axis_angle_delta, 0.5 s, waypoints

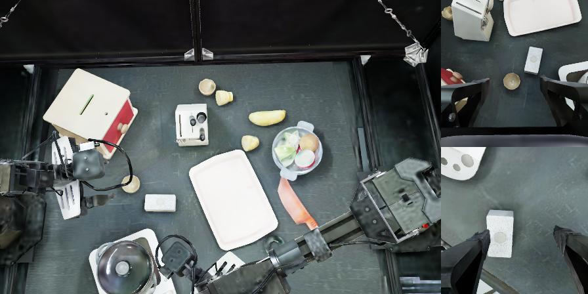R -175 -16 79, 7 10 -99, 75 -66 -1, 62. L 49 191 163, 22 -58 -79, -97 -20 -12, 62. Camera -215 -23 1007, 36 -2 -93, -4 -100 1

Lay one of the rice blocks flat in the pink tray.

right position: -5.0 -1.1 -2.0; rotation: -0.58 0.55 -0.60 9.4
left position: -5.2 1.0 1.3; rotation: 0.79 0.00 -0.61 19.1
